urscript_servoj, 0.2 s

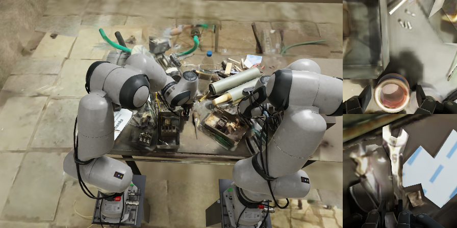R joints -7 18 -7 -145 -19 167 -5, 460 -417 19, 6 -12 -99, 16 -98 13, 22. L joints -16 30 -19 -125 19 151 -140, 447 -20 15, -1 1 -100, 100 0 -1, 72. Camera -197 24 1115, 50 3 -86, 5 -100 -1
servoj([-0.1211, 0.3167, -0.1170, -2.5324, -0.3274, 2.9183, -0.0872]) # right
rq_move(191) # right
servoj([-0.2741, 0.5186, -0.3293, -2.1739, 0.3343, 2.6334, -2.4451]) # left
rq_move(50) # left

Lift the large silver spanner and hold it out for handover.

servoj([-0.1058, 0.3446, -0.1409, -2.5067, -0.3514, 2.9208, -0.0724]) # right
servoj([-0.2697, 0.5125, -0.3297, -2.1925, 0.3333, 2.6572, -2.4430]) # left
rq_move(53) # left
